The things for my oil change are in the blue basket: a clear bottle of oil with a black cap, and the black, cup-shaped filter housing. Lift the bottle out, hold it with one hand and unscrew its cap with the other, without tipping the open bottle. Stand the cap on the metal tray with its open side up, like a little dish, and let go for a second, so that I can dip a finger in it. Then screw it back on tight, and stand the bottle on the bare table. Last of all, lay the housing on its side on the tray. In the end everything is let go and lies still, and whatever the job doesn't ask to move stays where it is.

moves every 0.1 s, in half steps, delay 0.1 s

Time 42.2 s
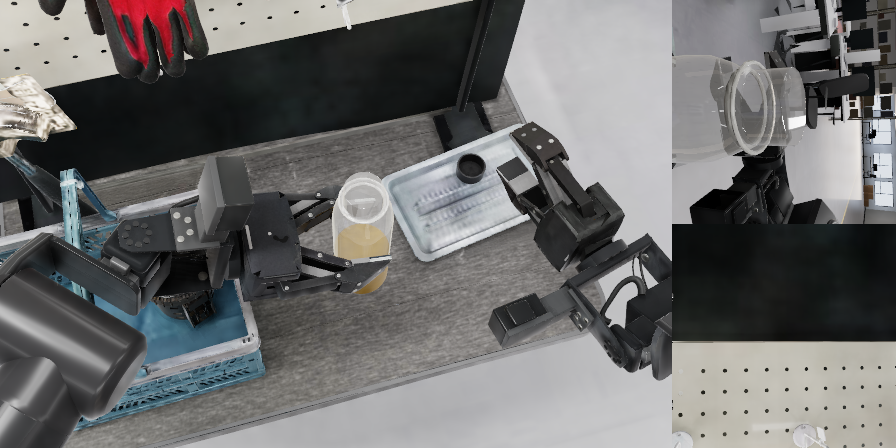C564 R540670352453503588505400506062e628633259 L505661323595524522522502403054e419642232

R527602555433526567500e458556476
R524612547435532573500
R518610544441538573500
R509614536446544573500
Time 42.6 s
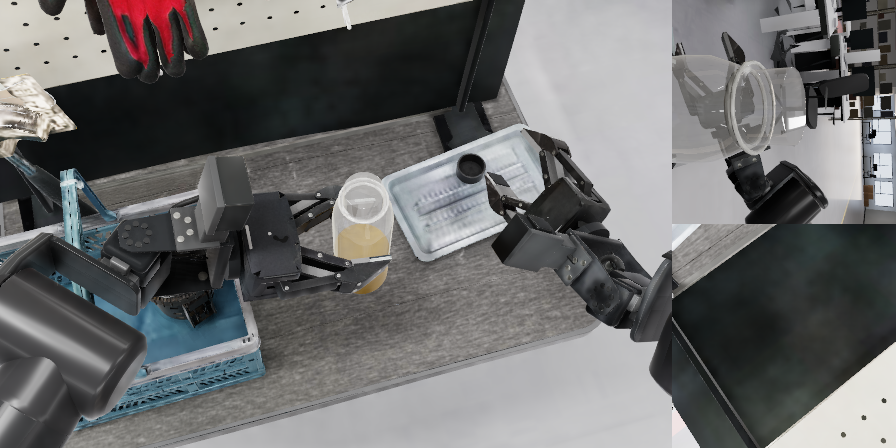C564 R545692363463526589557431544062e619644255 L505661323595524522522502403054e419642232

R504612532450550572500
R497596527458544565500
R496576526466538555500
R500546522478526536500
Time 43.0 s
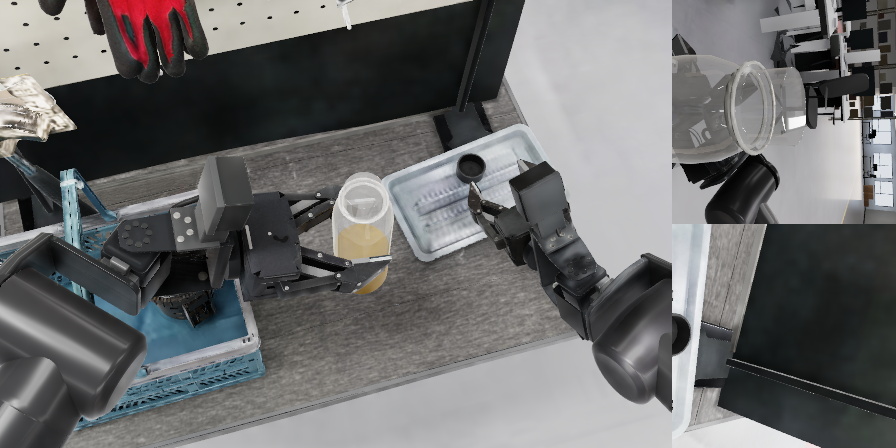C564 R546715368475543587592483535062e601656253 L505661323595524522522502403054e419642232

R498526516488516523500
R500506511495508511500
R500498506
R500494506
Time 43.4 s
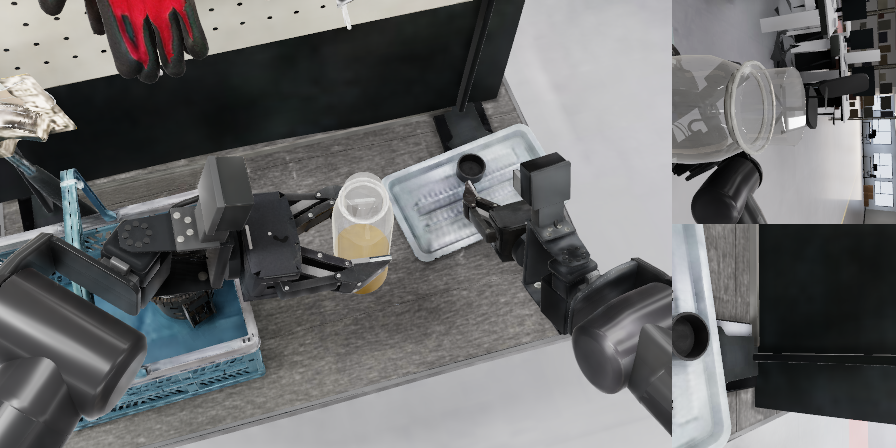C564 R546721370477548585596499526062e594658254 L505661323595524522522502403054e419642232

R502494505
R502494505
R500496504
R501496503
R501496503
R501496503
R503496503
R503496503
R501496503
R501496503
R497502512
R492508518
R481516531
R471524542
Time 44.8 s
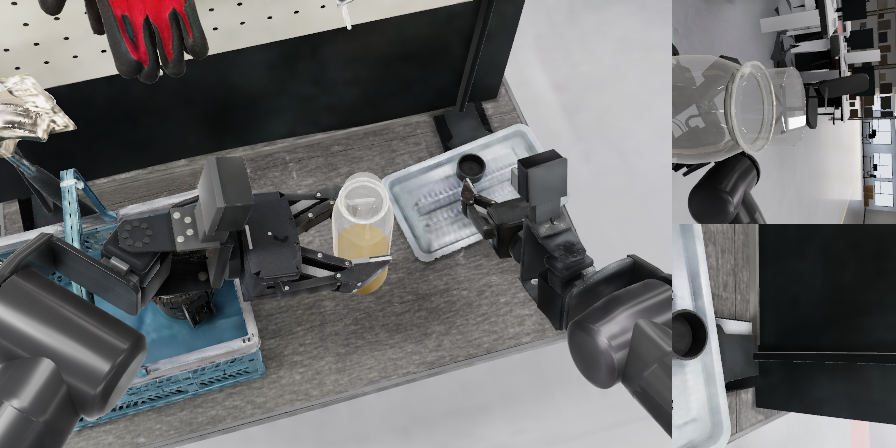C564 R545723372478548585597499526062e591658256 L505661323595524522522502403054e419642232

R476518542
R482508538
R491502527
R493498517e494490526
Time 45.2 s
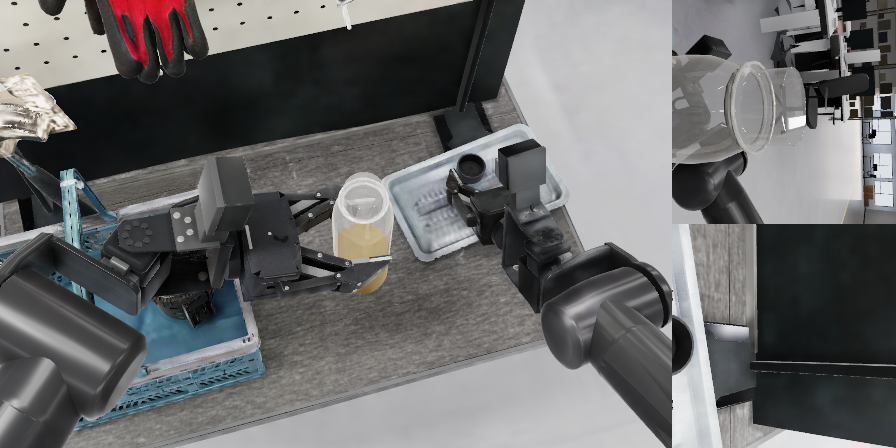C564 R542728379478548585597499526062e583657263 L505661323595524522522502403054e419642232

R495496511e502492516
R501494509
R504494506
R503494503
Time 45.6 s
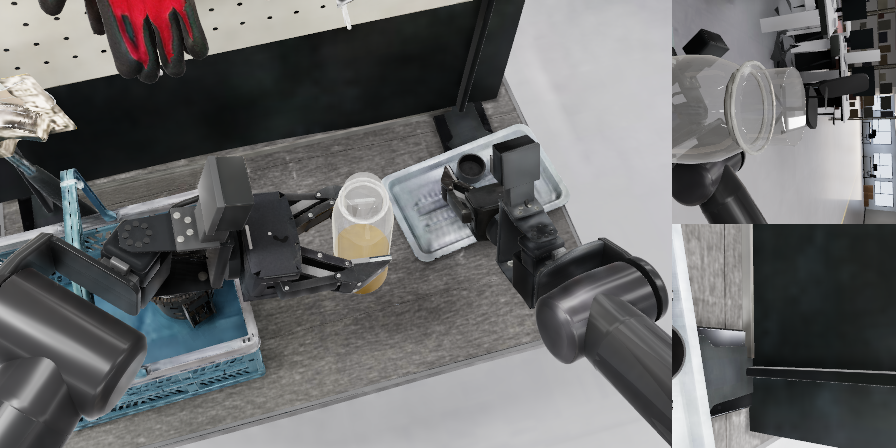C564 R540728380477548585597500526062e582656266 L505661323595524522522502403054e419642232

R503496503
R503496503
R501498503
R501498503
R501498503
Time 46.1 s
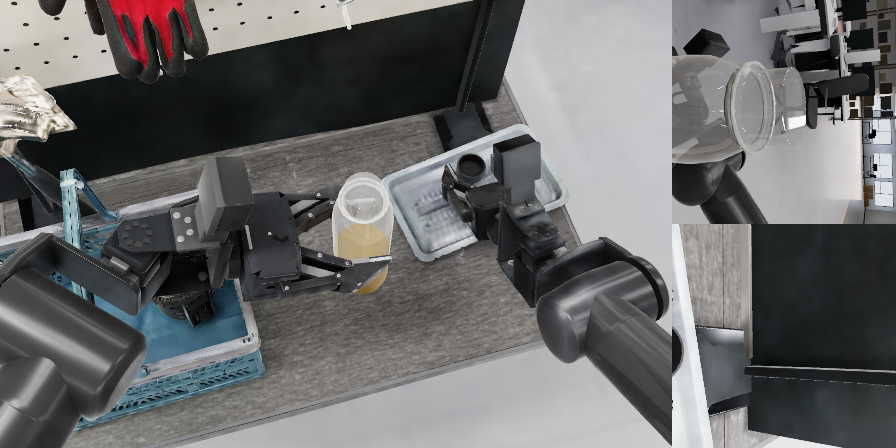C564 R541728380477547585597500526062e582656266 L505661323595524522522502403054e419642232

R501496503
R500494504
R500494504
R500496504
R500492504
R500490506
R500492504
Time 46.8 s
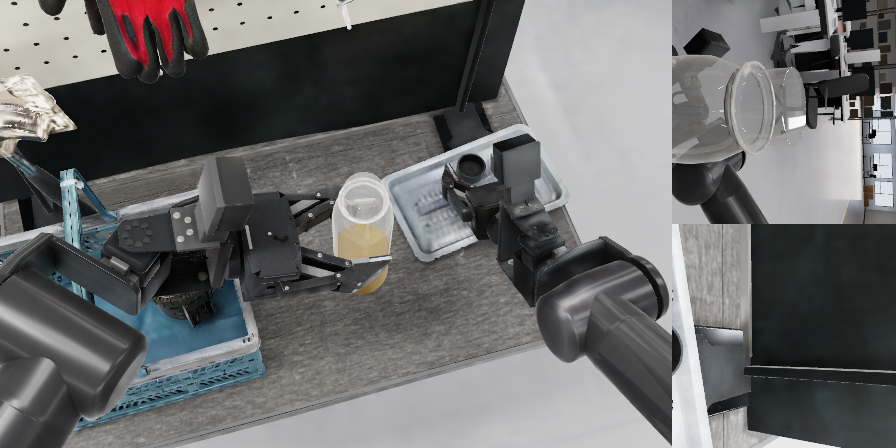C564 R540728380477547585597500526062e582656266 L505661323595524522522502403054e419642232

R503498503
R503498503
R503496503
R501494503
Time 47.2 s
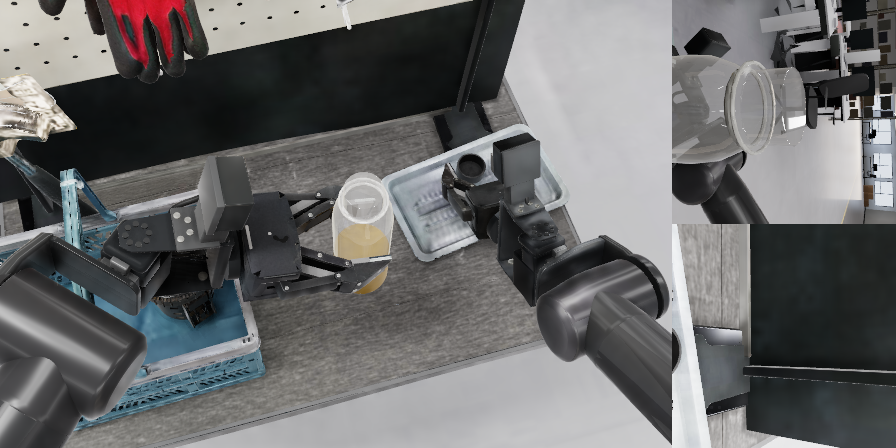C564 R540728380477547585597499526062e582655266 L505661323595524522522502403054e419642232

R501496503
R503498503
R504500502
hold
